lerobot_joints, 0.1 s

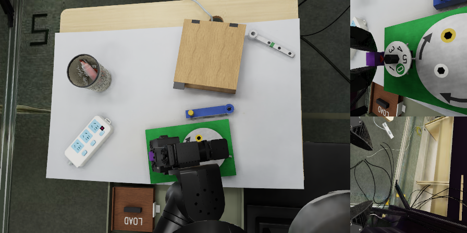R joints 8 -8 -19 -116 11 44 43, 486 -335 195, 79 22 -57, 27 -96 0, 92. L joints 42 27 -9 -122 -101 37 -87, 115 411 78, -7 47 -88, -99 -14 0, 26. Camera 147 216 865, 10 17 -98, 3 -99 -17
{"right_j1.pos": 7.6, "right_j2.pos": -7.6, "right_j3.pos": -19.0, "right_j4.pos": -116.0, "right_j5.pos": 10.8, "right_j6.pos": 44.3, "right_j7.pos": 42.5, "right_grip.pos": 100, "left_j1.pos": 42.0, "left_j2.pos": 27.0, "left_j3.pos": -8.9, "left_j4.pos": -122.0, "left_j5.pos": -100.8, "left_j6.pos": 36.8, "left_j7.pos": -86.6, "left_grip.pos": 28}

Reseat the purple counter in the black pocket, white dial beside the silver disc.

{"right_j1.pos": 7.6, "right_j2.pos": -7.6, "right_j3.pos": -19.0, "right_j4.pos": -116.0, "right_j5.pos": 10.8, "right_j6.pos": 44.3, "right_j7.pos": 42.5, "right_grip.pos": 100, "left_j1.pos": 42.2, "left_j2.pos": 27.2, "left_j3.pos": -8.3, "left_j4.pos": -121.3, "left_j5.pos": -99.6, "left_j6.pos": 36.8, "left_j7.pos": -85.4, "left_grip.pos": 12}
